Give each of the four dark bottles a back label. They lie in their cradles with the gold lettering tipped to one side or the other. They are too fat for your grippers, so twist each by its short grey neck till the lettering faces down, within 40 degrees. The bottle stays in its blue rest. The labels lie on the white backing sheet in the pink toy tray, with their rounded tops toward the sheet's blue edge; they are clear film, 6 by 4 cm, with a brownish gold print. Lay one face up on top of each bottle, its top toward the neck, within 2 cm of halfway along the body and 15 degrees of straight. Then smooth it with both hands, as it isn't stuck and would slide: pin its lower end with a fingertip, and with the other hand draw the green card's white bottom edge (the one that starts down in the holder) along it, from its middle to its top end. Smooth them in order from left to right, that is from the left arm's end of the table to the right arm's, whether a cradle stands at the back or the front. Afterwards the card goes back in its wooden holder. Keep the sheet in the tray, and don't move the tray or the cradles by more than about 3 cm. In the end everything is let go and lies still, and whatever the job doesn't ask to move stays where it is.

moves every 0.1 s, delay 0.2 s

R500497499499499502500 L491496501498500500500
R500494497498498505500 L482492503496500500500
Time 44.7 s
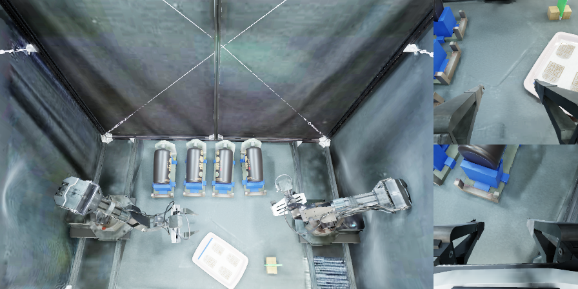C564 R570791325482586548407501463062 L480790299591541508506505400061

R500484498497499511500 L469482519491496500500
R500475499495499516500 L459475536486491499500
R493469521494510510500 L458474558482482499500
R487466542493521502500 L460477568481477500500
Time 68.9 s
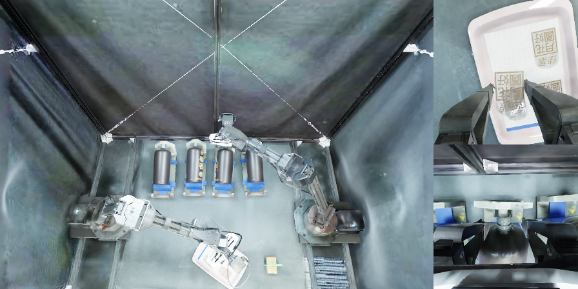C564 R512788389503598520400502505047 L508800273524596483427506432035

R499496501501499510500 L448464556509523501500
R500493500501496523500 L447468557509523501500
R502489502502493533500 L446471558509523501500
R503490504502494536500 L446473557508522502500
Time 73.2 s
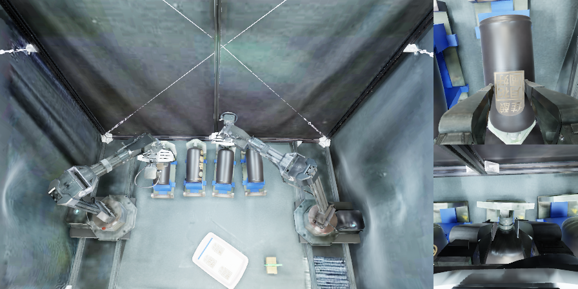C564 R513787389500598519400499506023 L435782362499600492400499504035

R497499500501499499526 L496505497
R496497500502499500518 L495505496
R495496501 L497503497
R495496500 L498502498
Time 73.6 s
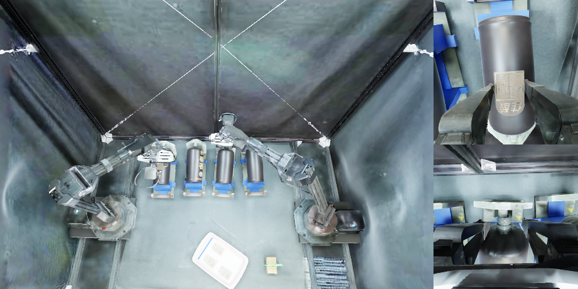C564 R513788389503598519400502506047 L435782361498600492400498504035

R496497499 L498502499
R496497499 L498501499
R497498498 L498501499
R498498499 L498502499
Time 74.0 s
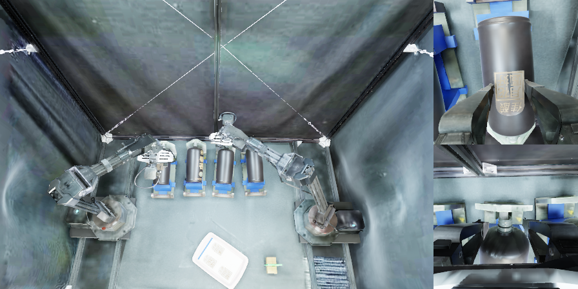C564 R513787389503598520400502505048 L435782361498600492400498504035

R500499500500499505500 L498502499
R501500500500499509500 L498502499
R503499500500496521500 L498502499
R506496502501494531500 L498501499
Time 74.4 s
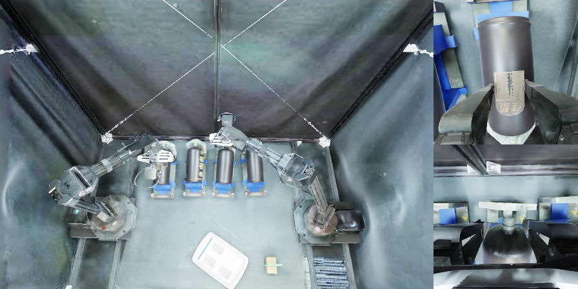C564 R511788389499598521400499504048 L435782361498600492400498504035

R506496503501495532500 L498502499
R505498503500497527500 L498501499
R504501500499498517500 L498501499
R504501499499500510500 L498501499
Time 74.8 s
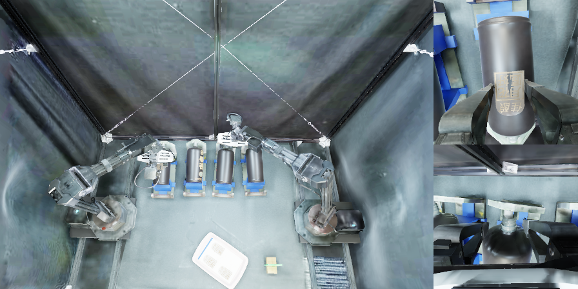C564 R511787389467592521406467495048 L435782361498600492400498504035

R503500498499501505500 L498501499
R503499499 L498501499
R504500500 L498501499
R504500500 L498502499
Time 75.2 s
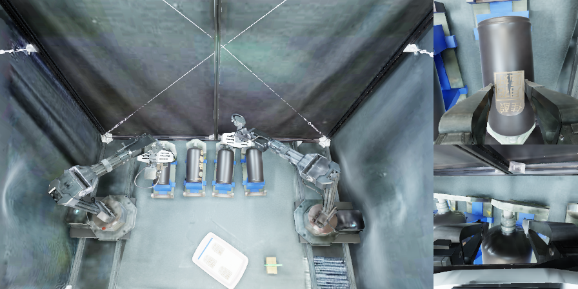C564 R511788389455587520411456494048 L435782361498600492400498504035

R504500500
R504499501 L498501499
R502499501
hold
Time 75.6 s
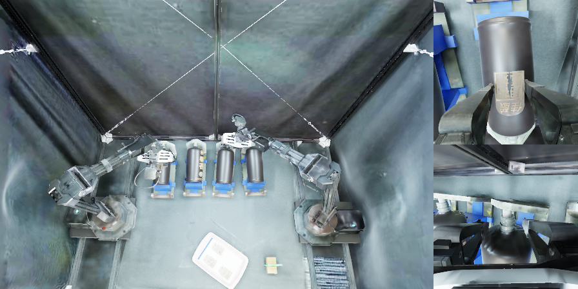C564 R512787389455587520411455495048 L435782361498600492400498503035

R500500500500500500464
R501501500500500500464
R500500500500500500477 L499501499
R499499499500499500488
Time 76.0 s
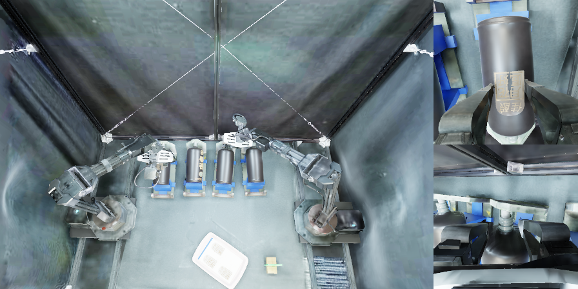C564 R512788389455587520411455495030 L435782361498600492400498503035

R499499499501499500488 L499501499
R499499500501499500488
L499501499
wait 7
R500499500500500500524 L499501500500500500514
R500500500500500500524 L499501499500500500513
R500500500499501500517 L500500500500500500508
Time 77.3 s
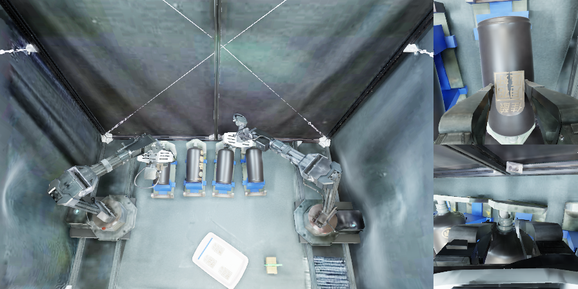C564 R512788389455587520411455495028 L434783361498600492400498503037

hold
L501498501
hold
L501498501
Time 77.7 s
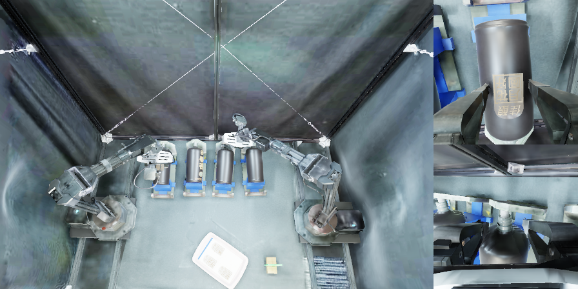C564 R512787389455587520411455493048 L434783361497600491400498503047

L501498501
L501497500
R500500500 L501491499
R501498500 L501484497
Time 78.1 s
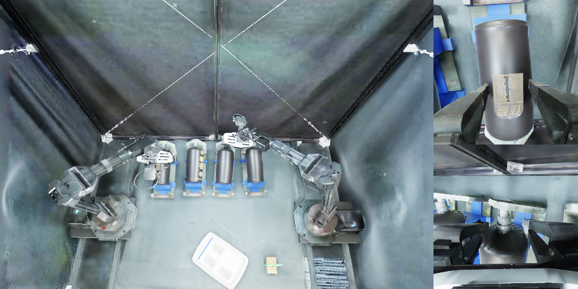C564 R512787389455587520411455494048 L434783360497600491400497503047

R502497500 L505472498504490494500
R502495499 L510463498507479489500
R501497500 L518467504507469486500
R499499501 L524473511505464485500
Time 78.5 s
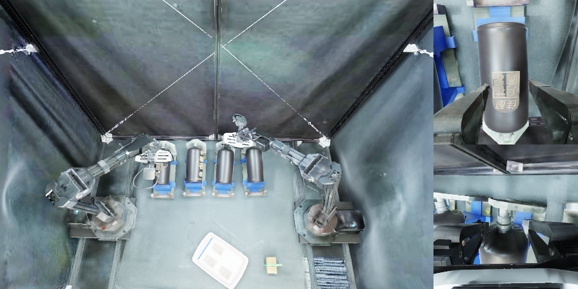C564 R512787388455587519411456494048 L434777360502600493400502491047

L527482516501462486500
L527486518498461487500
L526490519496461487500
L525494520494461487500
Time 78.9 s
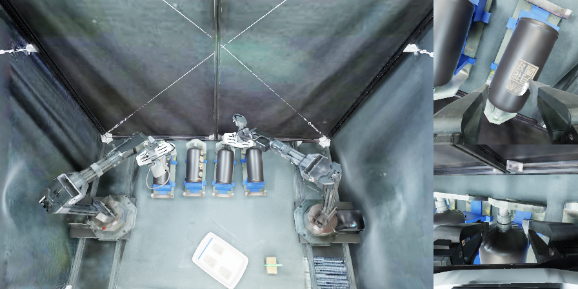C564 R512787388455587519411456494048 L442770363518598501416516447047

L524495520493461487500
L524495520492461487500
L524496520491461487500
L524496519490461487500
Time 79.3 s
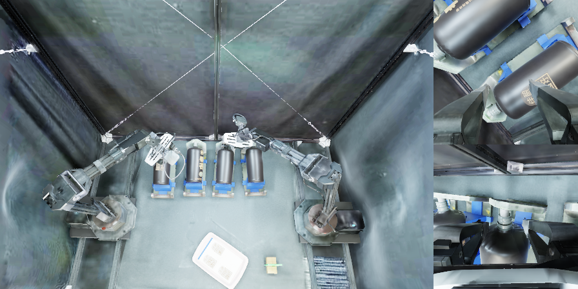C564 R512787389455587520411455494048 L449770369530595504454518413047

L523496520489462487500
L523496520488462487500
R500500500500500500464 L523496520487462487500
R500500500500500500464 L523496521487463486500
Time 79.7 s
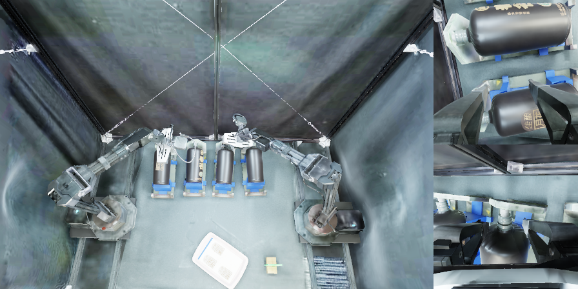C564 R512787389455587520411455494048 L455770373538592507496509400047

R500500500500500500477 L523497521486464486500
R501501500500500500490 L523496521486464486500
R501501499500500500490 L524498522485464486500
R501501499500500500490 L524498522484464487500
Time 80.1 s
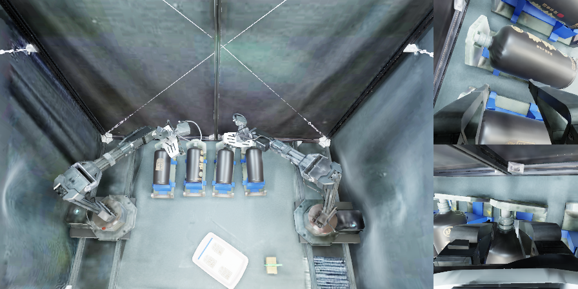C564 R512787389455587520411455495023 L463771379547588510546485413047

L524502523483464487500
L524504523483465487500
L521510521483467489500
L517514518483470490500
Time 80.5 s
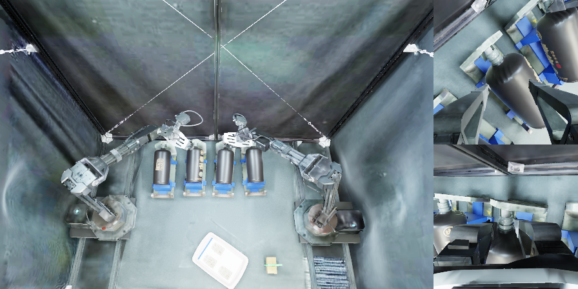C564 R512787389455587520411455495023 L471774385553584513576460448047

L511512513488478493500
L507507510493485495500
L504501507497493497500
L502498505500497499500
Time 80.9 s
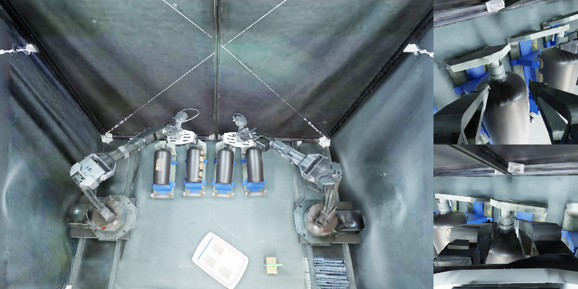C564 R512787389455587520411455495023 L475780389555582514583448481047

L501495505
L501494505
L502494504
L502494504
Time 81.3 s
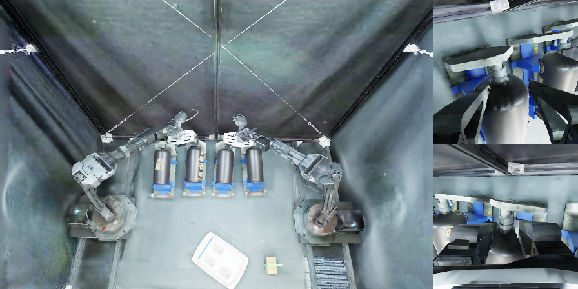C564 R512787389454587520411455495023 L475781389555583514584448484047

L503494504
L501495503
L501497501
L501498500
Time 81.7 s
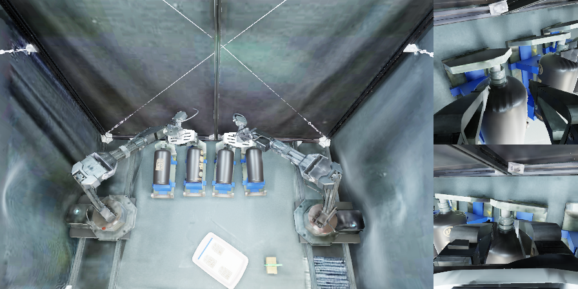C564 R512787389454587520411455495023 L475780390555582515583447484047

hold
L500498500
hold
R500501500499501495490
R499501500499502491490
R499502501499504479490
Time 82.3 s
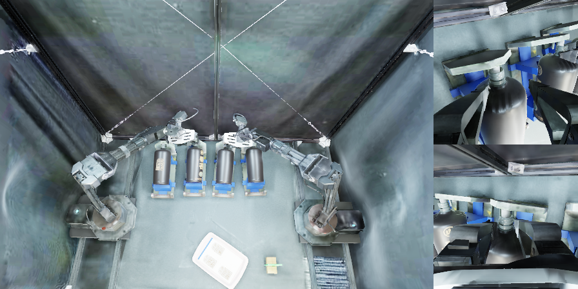C564 R512787389456587520411456495023 L475780390555582515583447483047

R497502502500506470490
R497502502500506469490
R497501502501505473490
R497500502501503482490
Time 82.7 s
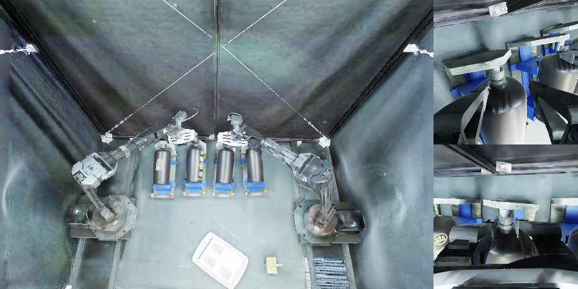C564 R513787389479596520402478502023 L475780390555582515583447483047

R498500502501502488490
R497500501501501494490
R497500502
R497500501501500499526
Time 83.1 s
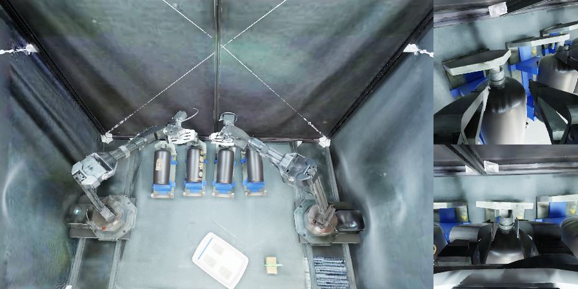C564 R513787389501598520400500505023 L475780390555582515583447483047

R497500502501500500526
R496500502501500501518
R496501502
R497500502
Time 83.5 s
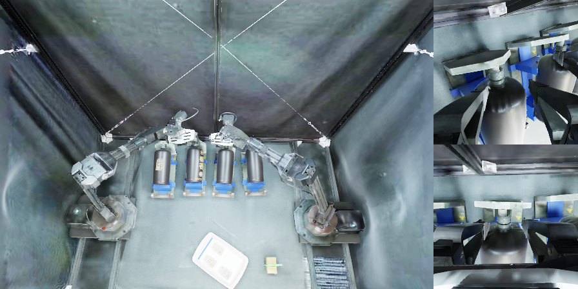C564 R513787389503598520400502505048 L475780390555582515583447483047

R498500501
hold
hold
R500500500
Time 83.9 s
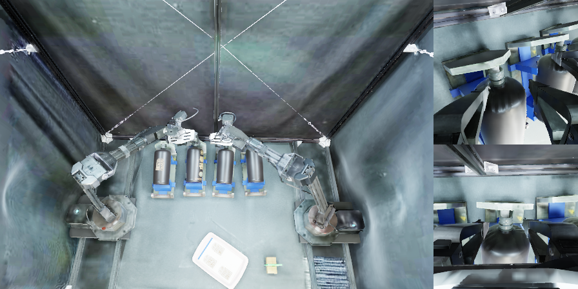C564 R512787389502598520400501505048 L475780390555582515583447483047

R500499500500498509500
R501499500501496519500
R503496501501495528500
R506493504501495533500
R506495503501497527500
R505497502500499519500
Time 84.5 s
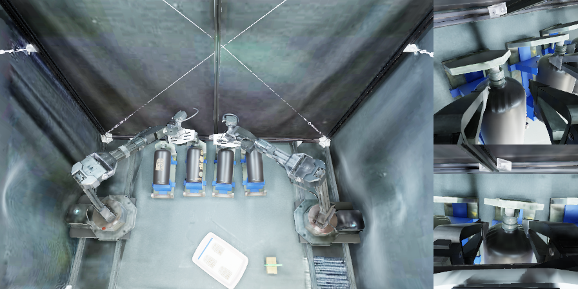C564 R511788388478595520402478498048 L475780390555582515583447483047

R503497499500500510500
R503497498500500504500
R503497497
R503497498
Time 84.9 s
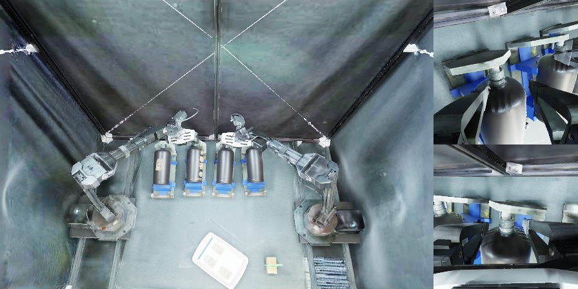C564 R511788389459589520409459495048 L475780390555582515583447483047

R503498498
R503498498
R503497499
R502499500
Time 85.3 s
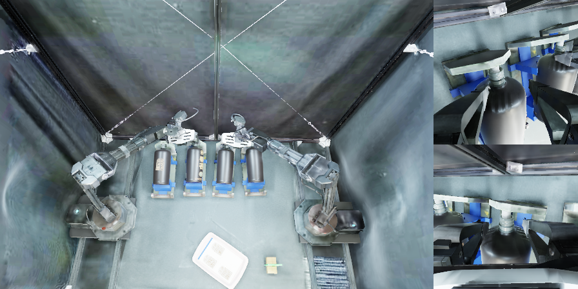C564 R511788389458589520409458495048 L475780390555582515583447483047

hold
R501499502
R501501501499501500464
R501499501500501500464
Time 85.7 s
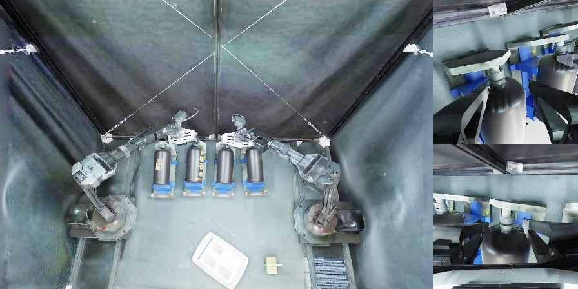C564 R512787389458588520409458495048 L475780390555582515583447483047

R501500500500500500477
R500500500500500500490
R499500499500500500490
R500500500500500500490
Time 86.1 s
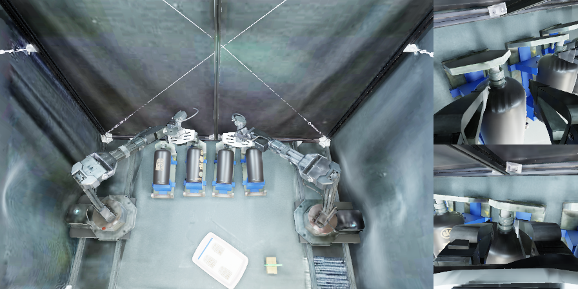C564 R512787389458588520409458495023 L475780390555582515583447483047

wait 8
R500500500499501495490 L500505500
R500500500499502490490 L500508500
R498501500499504479490 L500517499
R497503501500506470490 L499525498
R497502501500505471490 L498527497
R498501502501504476490 L496524497
